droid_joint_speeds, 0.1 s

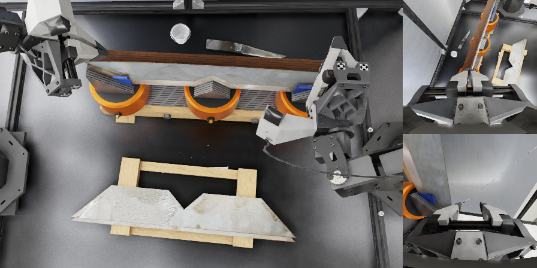R joints 12 -7 42 -72 101 33, 147 -230 271, 98 -8 -15, 16 2 99, 55. L joints 33 -26 35 -11 41 24, 169 153 251, 24 -62 -75, -96 -27 -8, 0. Camera -129 -23 805, 26 1 -97, -1 -100 -1

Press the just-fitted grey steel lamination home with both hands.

[-0.01, 0.11, 0.10, 0.03, -0.07, 0.21, 0.16, 0.02, 0.04, 0.16, -0.06, -0.19, 0.07, 1.00]
